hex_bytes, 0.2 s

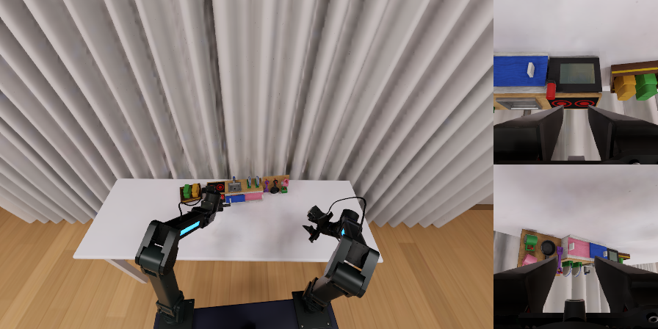R 278 863 426, -53 66 53, -71 0 -70, 42. L -171 872 541, -7 71 71, -100 0 -10, 26. Camera 1016, 0 73 68, 100 0 0

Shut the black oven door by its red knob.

done
